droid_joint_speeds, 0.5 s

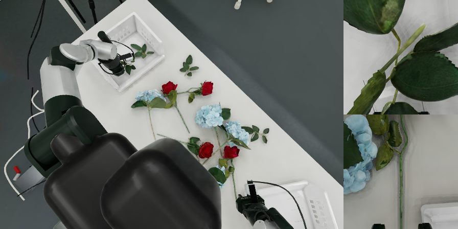R joints -4 -82 27 -108 -76 36 -123, 245 -363 139, 19 24 -95, 80 -60 1, 27. L joints -37 70 -68 -47 119 35 137, 250 548 47, 8 -2 -100, -28 -96 0, 24. Camera 153 20 1056, 13 13 -98, 72 -69 0

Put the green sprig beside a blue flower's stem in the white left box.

[0.00, 0.00, 0.00, 0.00, 0.00, 0.00, 0.00, 0.70, 0.00, -0.09, 0.03, 0.15, 0.02, 0.03, 0.09, 1.00]
